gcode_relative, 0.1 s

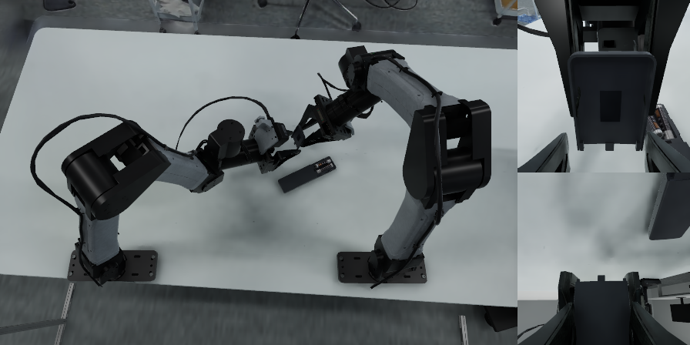R 292 -130 102, -24 69 -68, -95 -32 1, 37. L 285 -104 77, 32 -91 -26, -94 -34 2, 50. Camera -50 -30 817, 33 0 -94, 1 -100 0

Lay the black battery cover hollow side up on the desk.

T1 G91 G1 X0.0 Y0.0 Z0.0 A0.0 B0.0 C0.0 S20.2
T2 G91 G1 X0.0 Y0.0 Z0.0 A0.0 B0.0 C0.0 S49.8
